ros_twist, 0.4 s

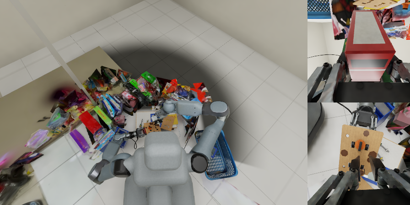R 371 28 381, -12 42 -90, 88 47 10, 20. L 348 74 272, 27 -96 -9, 96 27 0, 50. Camera -85 35 1647, 47 -1 -88, -3 -100 -1

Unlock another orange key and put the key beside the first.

right_twist: {linear: {x: -0.023, y: 0.013, z: -0.004}, angular: {x: 0.04, y: 0.04, z: -0.06}}
right_gripper: {position: 0.021}
left_twist: {linear: {x: 0.000, y: 0.000, z: 0.000}, angular: {x: 0.00, y: 0.00, z: 0.00}}
left_gripper: {position: 0.009}
